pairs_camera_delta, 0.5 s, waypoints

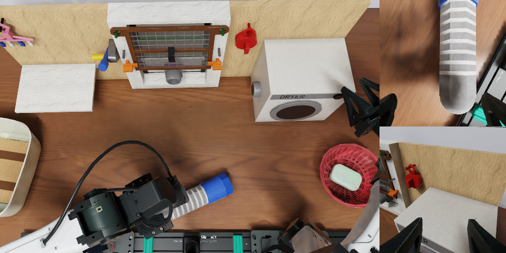R 345 -80 667, -43 -79 43, 90 -42 14, 42. L -74 180 766, 28 10 95, 42 88 -22, 81. Camera 914, 0 -33 -94

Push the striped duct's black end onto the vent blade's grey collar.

R: position x=+0 y=+0 z=+0 rotation rx=+0.0 ry=+0.0 rz=-0.1 grip=-1 | L: position x=+4 y=+20 z=+8 rotation rx=-4.0 ry=+2.4 rz=-0.8 grip=+1
